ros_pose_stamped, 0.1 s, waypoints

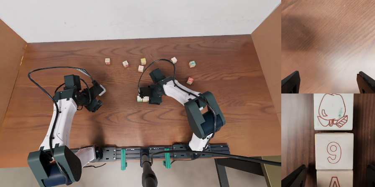R 309 -46 18, 1 35 -94, 100 -1 0, 65. L 276 246 114, 24 -25 -94, -71 -70 0, 65. Camera 44 15 864, 33 -1 -94, -4 -100 -1
right_pose: {position: {x: 0.3086, y: -0.0458, z: 0.0181}, orientation: {x: -0.701, y: -0.691, z: -0.127, w: 0.124}}
right_gripper: {position: 0.0646}
left_pose: {position: {x: 0.2759, y: 0.2456, z: 0.1142}, orientation: {x: 0.909, y: -0.379, z: 0.161, w: 0.069}}
left_gripper: {position: 0.0649}

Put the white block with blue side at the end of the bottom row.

right_pose: {position: {x: 0.3127, y: -0.0419, z: 0.0261}, orientation: {x: -0.704, y: -0.688, z: -0.130, w: 0.122}}
right_gripper: {position: 0.0657}
left_pose: {position: {x: 0.2760, y: 0.2457, z: 0.1142}, orientation: {x: 0.909, y: -0.378, z: 0.161, w: 0.068}}
left_gripper: {position: 0.0663}
